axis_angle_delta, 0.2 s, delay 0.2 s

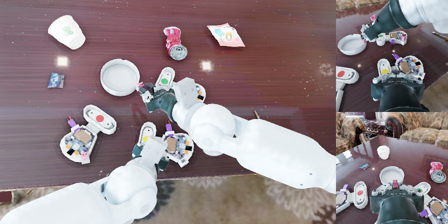R 601 81 75, 68 40 -62, 49 -87 -1, 16. L 452 38 21, 58 -35 -74, -51 -86 0, 0. Camera 156 200 866, 41 -21 -89, -10 -98 19

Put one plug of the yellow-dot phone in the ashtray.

right position: 5.5 2.4 -1.3; rotation: 0.11 -0.97 -0.20 1.8; gripper: 0.0
left position: 0.0 0.0 0.0; rotation: -0.22 -0.18 -0.96 0.1
